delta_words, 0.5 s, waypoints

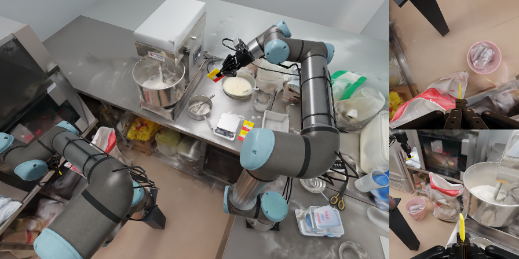R 122 661 711, -71 71 -1, -1 1 100, 3. L -632 903 336, 1 100 9, -72 7 -69, 1. Camera 1873, 1 85 52, 100 -1 0

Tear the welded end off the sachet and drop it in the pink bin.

R right 0 tipaway 0 close 3 L right 14 down 56 near 91 tipnear 5 ccw 15 close 1
